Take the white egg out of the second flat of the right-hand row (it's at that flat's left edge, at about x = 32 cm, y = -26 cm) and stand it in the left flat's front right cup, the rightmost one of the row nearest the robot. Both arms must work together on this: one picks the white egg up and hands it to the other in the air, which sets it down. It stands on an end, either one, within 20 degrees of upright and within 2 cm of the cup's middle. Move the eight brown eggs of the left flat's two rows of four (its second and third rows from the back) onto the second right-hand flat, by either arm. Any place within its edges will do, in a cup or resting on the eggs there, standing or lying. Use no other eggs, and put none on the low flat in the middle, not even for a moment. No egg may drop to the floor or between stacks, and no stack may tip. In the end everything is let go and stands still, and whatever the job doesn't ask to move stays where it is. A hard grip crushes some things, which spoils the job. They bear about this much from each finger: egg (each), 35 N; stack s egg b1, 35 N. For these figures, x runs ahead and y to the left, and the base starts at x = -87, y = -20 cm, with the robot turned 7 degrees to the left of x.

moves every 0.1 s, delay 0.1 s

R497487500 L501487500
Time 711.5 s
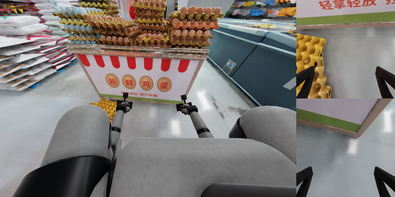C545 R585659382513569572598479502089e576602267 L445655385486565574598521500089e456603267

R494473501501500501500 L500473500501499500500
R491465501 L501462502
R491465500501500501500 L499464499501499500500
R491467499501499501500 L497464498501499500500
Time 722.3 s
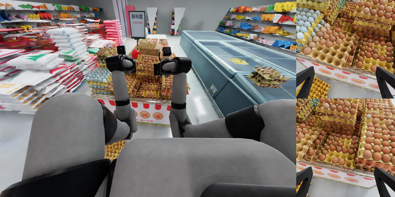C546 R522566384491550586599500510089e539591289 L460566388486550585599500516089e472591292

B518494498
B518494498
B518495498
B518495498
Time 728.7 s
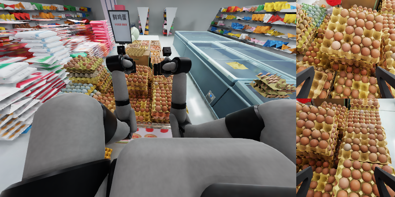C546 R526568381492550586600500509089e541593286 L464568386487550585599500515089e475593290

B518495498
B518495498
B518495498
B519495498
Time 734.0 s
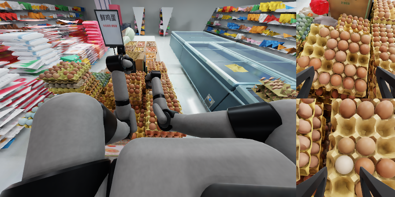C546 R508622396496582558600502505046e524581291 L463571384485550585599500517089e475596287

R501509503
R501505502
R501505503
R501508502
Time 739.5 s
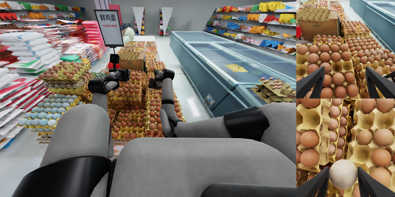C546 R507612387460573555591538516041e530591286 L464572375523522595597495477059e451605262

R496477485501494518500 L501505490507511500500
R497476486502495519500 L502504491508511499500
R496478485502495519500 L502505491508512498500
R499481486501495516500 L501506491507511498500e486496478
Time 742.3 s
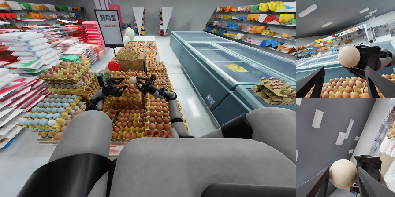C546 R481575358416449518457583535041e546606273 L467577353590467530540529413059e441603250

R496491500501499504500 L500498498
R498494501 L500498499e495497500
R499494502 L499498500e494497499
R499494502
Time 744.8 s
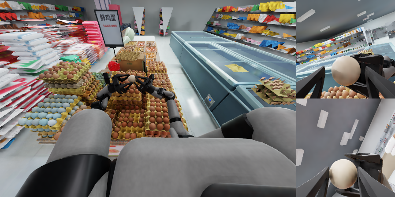C546 R480573358418445517453581535040e545605274 L476572355590465527538532413056e441603253

L502503500499500501492
L502503500499501501492
L502503500499501500492
L501503500499500500492
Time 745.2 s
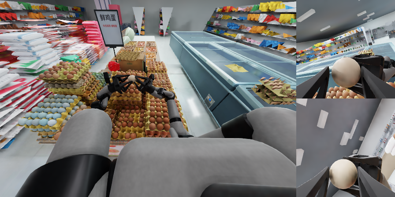C546 R480573358418445517453581535040e545605274 L477572355590465527538532413044e441603253

L501502500499500500492
L500502501499500500492
L500502501499500500495
L501502500500500500506
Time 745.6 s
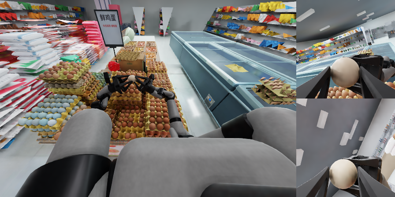C546 R480573359418445517453581535040e545605274 L477572355590465527538532413042e441603253

hold
hold
hold
hold
R499501500500500500520
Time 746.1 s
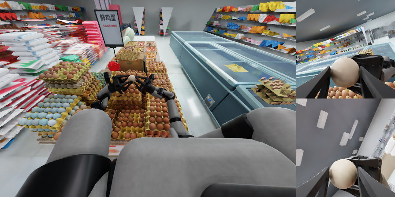C546 R480573359418445517453581535040e545605274 L477572355590465527538532413042e441603253

R499501500501500500520
R500501500500500500513
R500502501
R501502502
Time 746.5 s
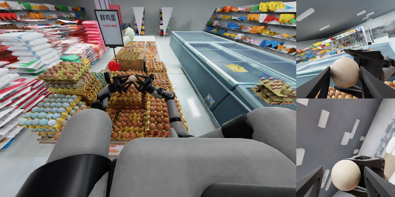C546 R479572358418444516452580535059e545605274 L477572355590466527538532413042e441603253

R501502502
R500502501
R511507498 L488504496499499500500
R522515497 L477510492498499501500
R533517497501503497500 L469515489496496502500
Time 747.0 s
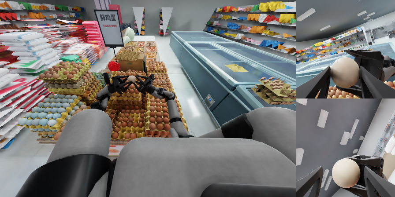C546 R481574358418445516453581535059e546605273 L474573355590466528539531413042e441603251

R534515497501504494500 L470518488493495503500
R535508499501506491500 L472520485490493504500
R535508502500508488500 L474519484489492505500
R535504503501510487500 L474519485489491505500
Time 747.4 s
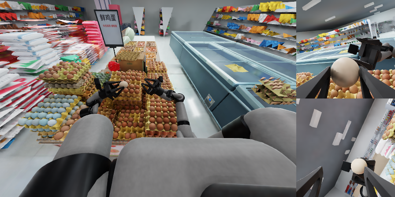C546 R495579358414454522464585540059e552608270 L462580350588473539545524414042e438602242

R534503503501510486500e518504492 L474521485489491505500
R535503503501510485500e522504493 L475520485489490505500
R537505505501511484500 L475520485488490504500
R536503504501511484500 L475519485488491504500
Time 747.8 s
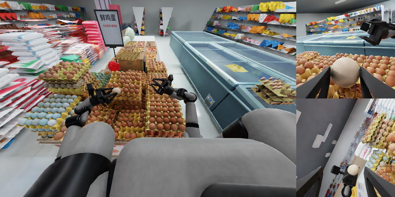C546 R509580360411472535489589544059e558610266 L451588344583487554556515418042e436601230

R533502502501510484500 L474520485488491505500
R533501503502511484500e525500494 L474519485488490505500
R533502503502511484500e530499493 L474519485488490505500
R534503504501511483500 L475520485489491505500
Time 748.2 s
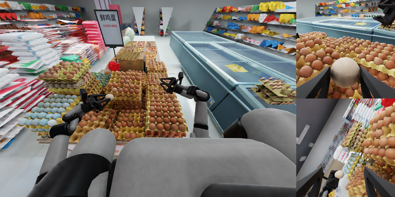C546 R523581361413491548517588545059e564610265 L439596338575502566566506425042e437599221

R534501505501511484500 L475520485489491505500e509501486
R531499504502510484500 L474520485488490506500e511503489
R531500503502510484500e522497496 L473518485489490505500
R532501503502511483500e523496495 L475520484489490505500
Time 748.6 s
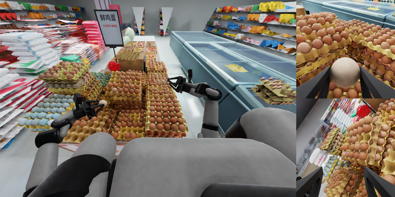C546 R537582363422510562543580542059e570609264 L429604332564519574576499435042e440599215

R534501504502512483500 L476521482488490506500
R533500505502511484500 L476521481488490506500e512504491
R534501505502511484500 L477521481488490506500e515507494
R535501505501512483500 L480520479489490505500
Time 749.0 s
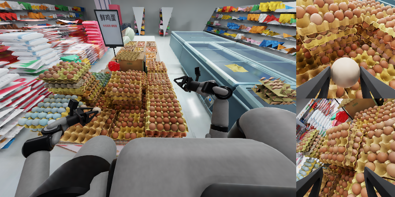C546 R550583365436525573566567535059e578608262 L418613325551537578585495447042e442598210

R535500505501512483500 L481518478489490506500
R535499505502511483500 L483522476488490506500
R535500504502511483500 L483523476487489506500e516505493
R537501504502512483500e505498499 L485523474487489506500e520508495
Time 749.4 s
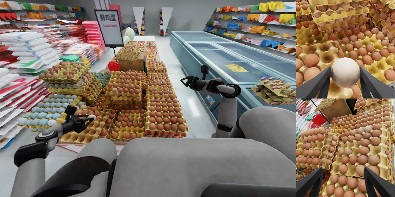C546 R563584367456536582584549524059e582606261 L411622316536553576592495461042e446598206

R538500504502512483500e503499500 L487519475489489505500
R535500504501510484500 L489519474489490506500
R534500504501510484500 L489522472488489506500
R522498503502507490500e501500500 L493513482492493503500e515506499
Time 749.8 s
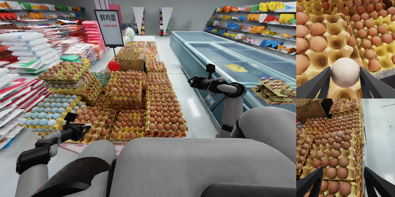C546 R578585368479543588596527510059e585605260 L406630305521568570597496475042e452599203

R520498502502506492500e496502501 L494510484494495503500e516509502
R520499502501505492500 L496510486494494503500
R523500502500506491500 L497512484493494503500
R514500501501503495500 L498508489496496502500
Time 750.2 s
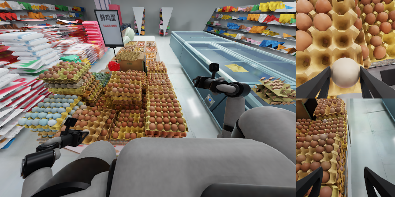C546 R587584369493543590599514501059e587604260 L404635298512576565599498484042e457601202

R512500501501503496500e495503501 L499503496e511507505
R514501502501504495500e493503502 Le511510509
R511500501500503496500 L501498503
R508499501500502497500 L501497503
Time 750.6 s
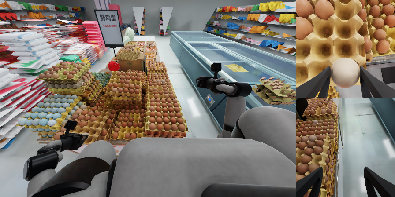C546 R592584370501542591600506496059e587604260 L403638295508578563599499488042e461602202

R508500501500502497500 L500498502
R508501501500502497500 Le508507508
R509501501501502497500e496502500 Le510509510
R509501501501502497500e495503500 L501499502
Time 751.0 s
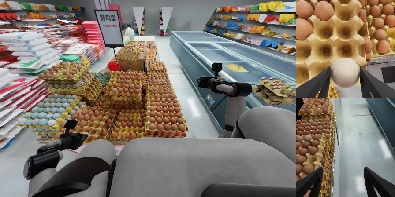C546 R595584370505542591600502493059e588604260 L403637296508578562599499488042e461603203

R503500501
hold
hold
hold
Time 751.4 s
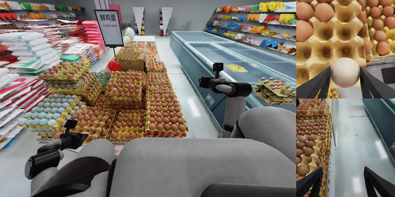C546 R597584371507541591600500492059e587604260 L403637296508577563599499488042e463604204

hold
hold
hold
hold
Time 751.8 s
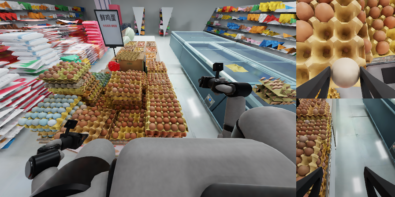C546 R597584371507541591600500492059e587604260 L403637296509577563599499487042e463604204

L499503499
L499506498
L498508497
L497510495e510506506
L497510495e512508509
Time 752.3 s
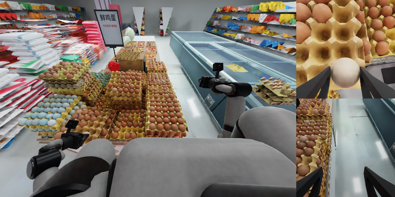C546 R597584371507541591600500492059e587604260 L404638296509577563599500486042e464605205

L498509497
L498508497
L498508497
L497508496e510506509
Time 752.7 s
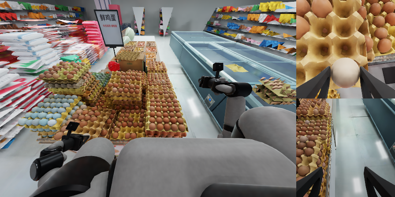C546 R597584371507541591600500492059e587604260 L403641296509577563599499486042e467607207

L497509496e512508511
L499509499
L500508500
L498508499
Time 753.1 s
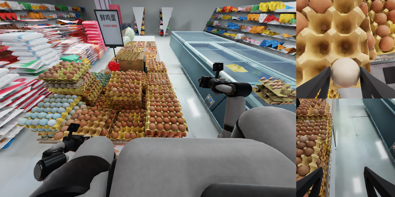C546 R597584371507541591600500492059e587604260 L403644295509577563599499486042e470609210

L498509498e510506511
L498507498e512507513
L500506500
L500507500
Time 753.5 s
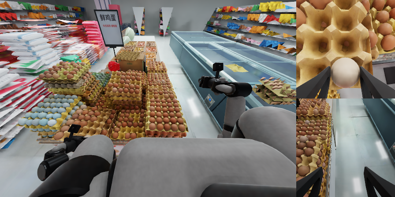C546 R597584371507541591600500492059e587604260 L403647295509577563599500487042e473610213

L498507499
L498507498e507504509
L498506498e508504510
L498505499
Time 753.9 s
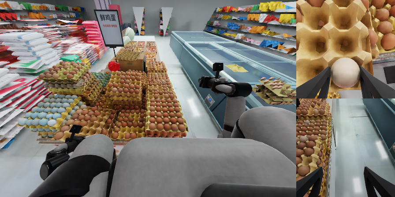C546 R597584371507541591600500492059e587604260 L403649295510577563599499486042e474611214

L498503499500499500514
L498503499499499500507
L498503499
L499503499
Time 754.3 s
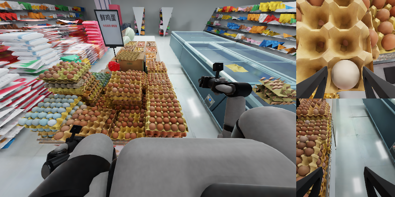C546 R597584371507541591600500492059e587604260 L403649295509577563599499486050e476611215

L498502498
L498502498
L498502498
L498502498
L499502498
L499502498
L499502499
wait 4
L500488498
L500475497
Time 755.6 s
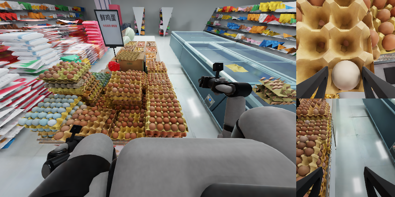C546 R597584371507541591600500492059e587604260 L403649295509577563599499487049e475611216

L498464500
L499463506
L490472515499501500500
L482480523
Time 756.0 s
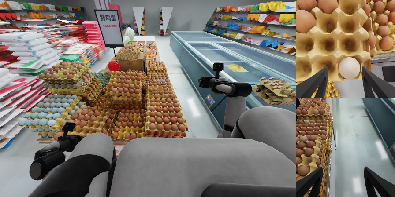C546 R597584371507541591600500492059e587604260 L400638294507578562599499490049e471611216

L478488528498501501500
L478493527497500500500e458492511
L478494529498501500500e457489510
L475493528498501501500
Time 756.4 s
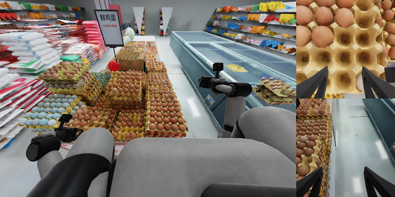C546 R597584371507541591600500492059e587604260 L391635303506581558600498491049e458609222

L477493529498500501500
L477493530498500501500
L475493529498500501500e467485521
L475493528498500501500e467483521
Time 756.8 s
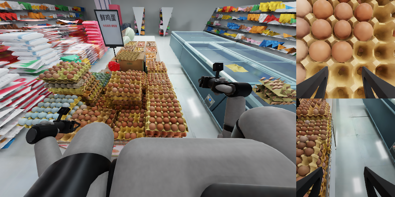C546 R597584371507541591600500492059e587604260 L381635313505584555600498493049e444605230

L476492528498500501500
L477492529498500501500
L476491529498499501500
L474491528498499501500
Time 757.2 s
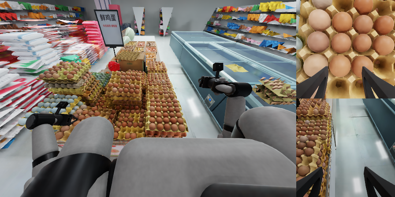C546 R597584371507541591600500492059e587604260 L371635323504586551600498495049e434598239

L485491519
L487495517
L487501518500501501500
L487503518499501501500
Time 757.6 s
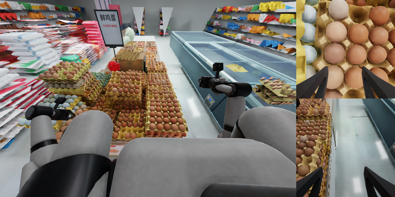C546 R597584371507541591600500492059e587604260 L363635329503588548600498497049e428593248

L492495514
L496498510
L499506507
L500509506500501500500
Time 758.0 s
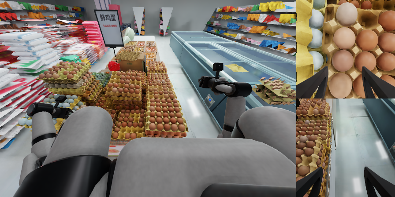C546 R597584371507541591600500492059e587604260 L359636333501588547600500497049e427590253

L500505506
L501503507
L500504506
L501506506
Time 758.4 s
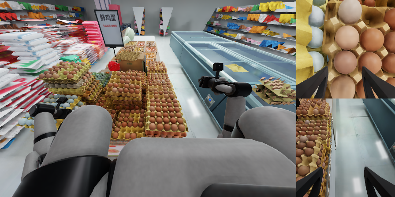C546 R597584371507541591600500492059e587604260 L358639333501588547600500498049e427589255

L502505506
L503501506
L503498506
L502497506
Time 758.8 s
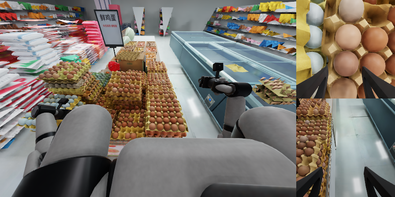C546 R597584371507541591600500492059e587604260 L358641333501589546600500498049e427589256

L502498505
L503498505
L503498505
L502499503
